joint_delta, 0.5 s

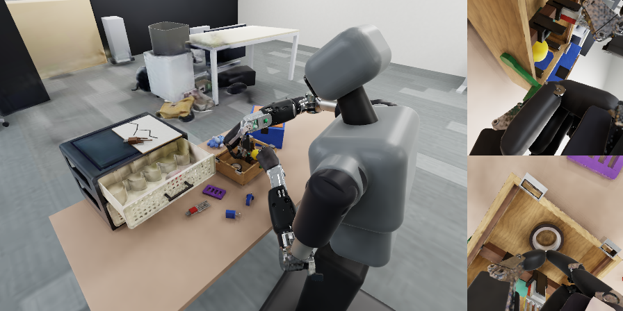R joints -90 -37 74 -79 6 32 43, 417 -30 81, 1 5 -100, 83 55 3, 0, tips 24 39 154, 9 47 146, -2 34 79, -16 33 80, -26 24 71. L joints -26 -6 -40 -97 -70 14 3, 318 -115 101, 60 -72 -35, 50 -1 87, 0, tips -24 39 155, -10 47 144, 2 34 81, 17 33 81, 27 23 72. Camera -56 613 679, 49 -64 -59, -80 -61 0

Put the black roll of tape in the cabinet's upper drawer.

R479518536536488488500499t500499500i500499500 Lt500500500i500500500
